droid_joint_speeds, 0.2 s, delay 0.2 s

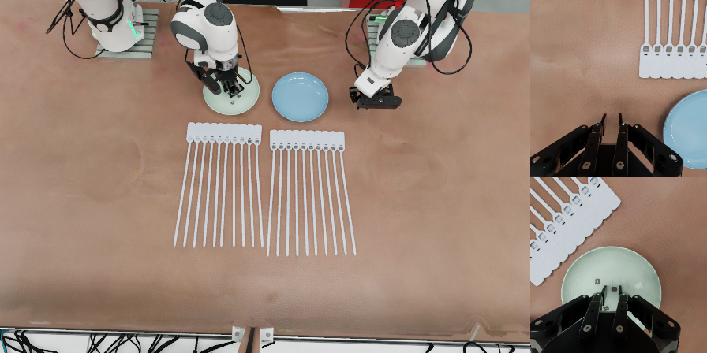R joints 51 19 10 -141 -11 158 116, 216 -104 23, -1 -2 -100, -71 -70 2, 27. L joints -20 -1 -12 -169 -4 167 -29, 269 359 41, -1 0 -100, -1 -100 0, 27. Camera 860 20 1022, -31 1 -95, -2 100 1

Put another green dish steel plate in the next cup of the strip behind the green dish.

[0.01, 0.01, -0.01, 0.00, 0.00, 0.02, 0.00, 0.70, 0.00, 0.00, 0.00, 0.00, 0.00, 0.00, 0.00, 0.70]
